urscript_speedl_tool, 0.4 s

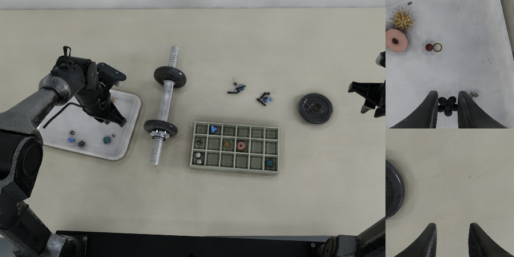R 433 749 336, 1 100 3, 93 0 -36, 26. L -239 796 340, 0 100 -2, 82 -1 -58, 16. Camera 855, -1 93 36, 100 1 0

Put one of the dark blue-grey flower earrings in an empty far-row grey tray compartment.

speedl(in_tool([0.000, 0.000, 0.000, 0.00, 0.00, 0.00]), a=5) # right
rq_move(190) # right
speedl(in_tool([-0.001, 0.000, -0.003, 0.00, 0.00, 0.00]), a=5) # left
rq_move(226) # left
